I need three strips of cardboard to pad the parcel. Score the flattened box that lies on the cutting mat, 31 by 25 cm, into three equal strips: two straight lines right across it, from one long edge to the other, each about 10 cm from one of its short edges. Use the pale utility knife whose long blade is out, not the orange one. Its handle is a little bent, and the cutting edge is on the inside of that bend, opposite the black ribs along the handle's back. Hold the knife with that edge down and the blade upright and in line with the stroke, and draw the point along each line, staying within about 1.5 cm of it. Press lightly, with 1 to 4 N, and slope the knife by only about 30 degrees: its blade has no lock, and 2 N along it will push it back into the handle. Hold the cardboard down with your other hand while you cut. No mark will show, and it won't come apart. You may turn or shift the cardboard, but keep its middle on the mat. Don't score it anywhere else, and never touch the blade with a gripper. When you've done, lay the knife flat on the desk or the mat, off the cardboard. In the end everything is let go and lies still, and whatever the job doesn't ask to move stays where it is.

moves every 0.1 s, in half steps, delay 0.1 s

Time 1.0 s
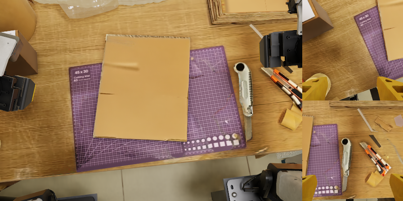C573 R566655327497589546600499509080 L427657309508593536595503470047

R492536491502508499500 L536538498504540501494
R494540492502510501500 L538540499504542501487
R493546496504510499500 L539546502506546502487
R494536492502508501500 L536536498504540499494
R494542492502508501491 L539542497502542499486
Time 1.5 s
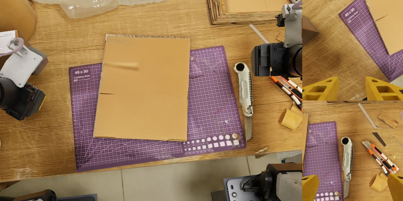C573 R564665326498589546600499506078 L432669308514594531586504450029

R493544496506510500491 L541550502504548499487
R494536494502508501500 L535542500501540498494
R494540492500510500500 L536548498498542499490
R492546498504510499500 L541556502500546500490
R494540494502508499500 L536546498501538498500
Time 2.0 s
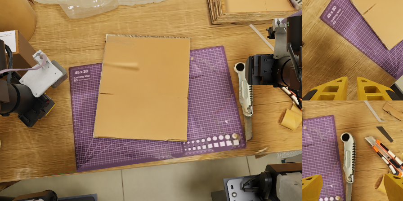C573 R562677325499589546600499502069 L438681307519595524570504429003

R496542493502510501491 L537552495499540498496
R494546498504510499491 L540556500501546498500
R495536496502508501500 L536546498499538498500
R494542492500510500500 L535550494497542497500
R492550498502510499500 L538556499499546498500
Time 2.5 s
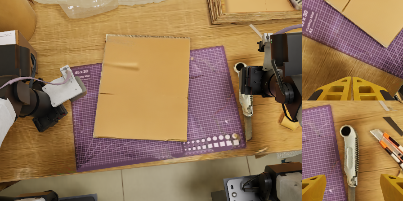C573 R560687324500589546600500499061 L442692306522596516552503415000

R494544494500510500500 L534548498499538498500
R500526494498508499500 L533554493497540497500
R503502503502506499500 L532552499501542496500
R501498504 L528550496499538498500
R501498502 L525544495497534497500
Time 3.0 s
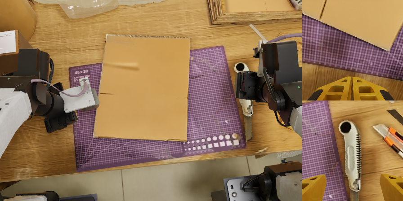C573 R559693322502589545600500496061 L446703305523597508532500405000

L521536500499532496500
R501498502 L519536500499530496500
L520530498499526496500
L518522497501520496500
L517518499501516496500
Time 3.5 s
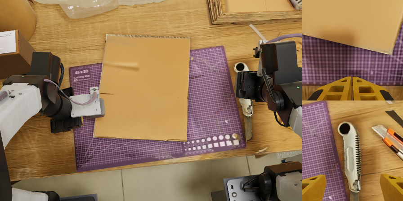C573 R560692323503589546600499495061 L448711304523597501515498401000

L515516500501512496500
L515518500501510496500
L513518500501508496500
L513518500499508496500
L511512499499508496500
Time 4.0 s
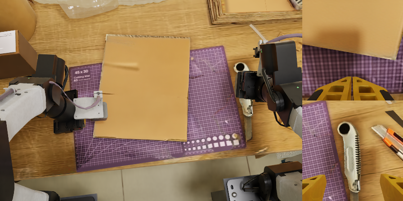C573 R560692323503589546600499495061 L449715304523597501512498401000

L511506499501506496500
L512502502504506495500
L512500502502506494500
L511500504502504494500
L511498504502504494500
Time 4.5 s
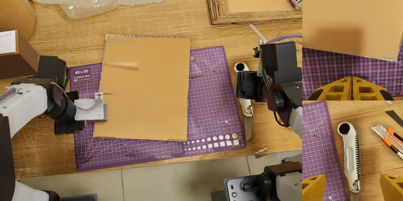C573 R560693323503589546600499495061 L449716304523597500510497401000

L510498503501504496500
L508498502
L506500502
L503500503
hold
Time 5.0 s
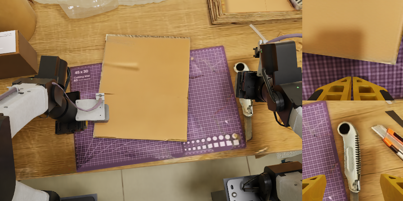C573 R560693323503589546600499495061 L450716304524597499508497400000

hold
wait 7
R499530504500500500495 L508500500
R497560510500498500495 L515502498
R499576502494498500500 L518504497
R500586492490498499500 L521504492
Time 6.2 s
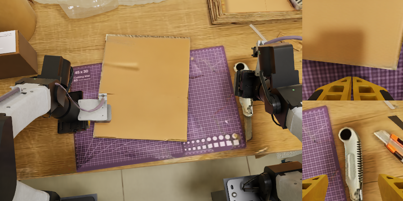C573 R559697325502587550600500495056 L452716304525597500506499400000

R500586494492498500500 L527504487498494499500
R500580492492498500500 L535506481496494501500
R502572486490498499500 L539506476496492501500
R502554488492498500500 L541504477496492501500
R501546490492498500500 L539502476496490501500
